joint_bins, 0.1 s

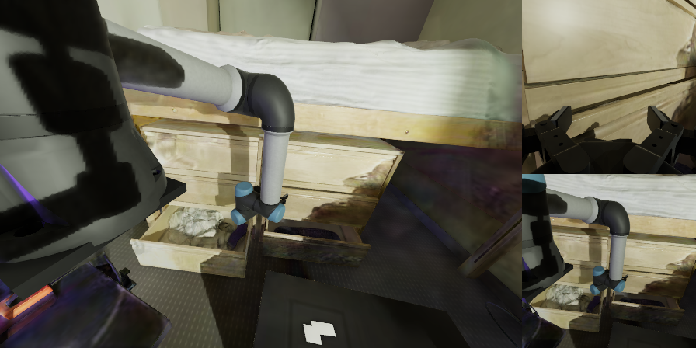R joints -192 10 78 -92 103 182, 681 -58 -684, 91 -41 7, -41 -91 -5, 85. Camera -62 -218 -172, 82 31 -48, 39 -92 7

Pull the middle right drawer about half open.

127 127 130 127 127 128 255
